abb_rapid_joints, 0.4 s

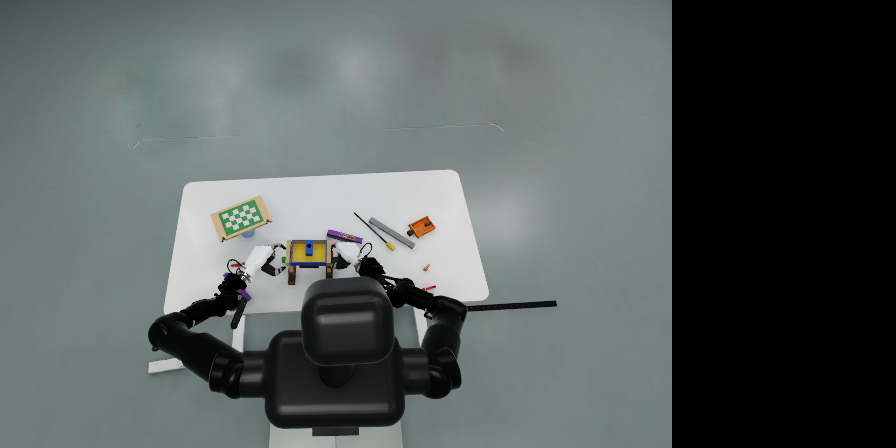R joints 44 -15 20 84 -88 -6 -34, 421 18 58, 0 86 -52, 100 0 -1, 43, tips -45 117 186, -46 179 203, -49 123 148, -68 130 138, -88 137 128. L joints -37 42 -6 -79 68 32 -14, 420 182 76, 12 -87 -48, 96 -2 27, 61, tips 35 100 189, 37 193 199, 43 125 148, 65 130 140, 85 134 133. Camera -90 -7 1309, 47 0 -88, -1 -100 0
T_ROB_R: MoveAbsJ [44.4,-15.3,19.7,84.4,-87.8,-6.1,-34.0], vmax, fine, tool0;
T_ROB_R: g_MoveTo 42.9;
T_ROB_R: Set_thumb [-44.7,116.8,186.0];
T_ROB_R: Set_index [-45.6,178.8,203.1];
T_ROB_R: Set_middle [-49.2,123.4,148.5];
T_ROB_R: Set_ring [-68.3,130.0,137.7];
T_ROB_R: Set_little [-87.5,136.8,127.8];
T_ROB_L: MoveAbsJ [-37.3,42.4,-6.1,-79.2,68.1,32.3,-14.1], vmax, fine, tool0;
T_ROB_L: g_MoveTo 61.2;
T_ROB_L: Set_thumb [35.3,100.2,188.8];
T_ROB_L: Set_index [36.7,193.4,198.6];
T_ROB_L: Set_middle [43.3,125.0,147.7];
T_ROB_L: Set_ring [64.6,130.2,140.5];
T_ROB_L: Set_little [85.4,134.2,133.0];

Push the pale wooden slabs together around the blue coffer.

T_ROB_R: g_MoveTo 0.0;
T_ROB_R: Set_thumb [-44.7,116.5,186.1];
T_ROB_R: Set_index [-45.6,178.7,203.1];
T_ROB_L: MoveAbsJ [-34.4,41.3,-9.9,-78.6,70.5,30.9,-13.2], vmax, fine, tool0;
T_ROB_L: g_MoveTo 68.2;
T_ROB_L: Set_thumb [35.4,101.1,188.9];
T_ROB_L: Set_index [36.8,193.3,198.6];
